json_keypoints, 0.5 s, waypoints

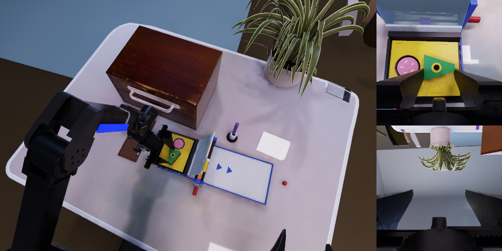R 243 -268 308, 98 2 -18, -2 100 4, 90. L 381 117 55, -7 -58 -81, -100 2 7, 53. Camera 225 -25 803, 36 14 -92, 32 -95 -2
{"right": {"points": [125.2, -270.4, 329.4, 244.2, -322.5, 305.9, 242.3, -212.6, 310.2]}, "left": {"points": [389.6, 186.8, 152.1, 344.8, 118.3, 57.0, 418.1, 116.6, 52.1]}}

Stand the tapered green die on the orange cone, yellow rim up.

{"right": {"points": [125.2, -270.4, 329.4, 244.2, -322.5, 305.8, 242.3, -212.6, 310.1]}, "left": {"points": [389.0, 185.7, 160.7, 349.6, 118.8, 63.8, 412.3, 117.2, 59.9]}}
